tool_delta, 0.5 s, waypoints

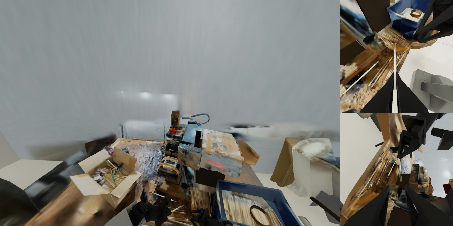R 117 699 296, -74 44 51, -18 -86 47, 35. L -2 723 323, 71 64 29, 38 1 -93, 5. Base. Camera 885, 0 33 94, 100 0 0

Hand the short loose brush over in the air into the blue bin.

R498499549501500499501 L500500500500500500495 B500500500
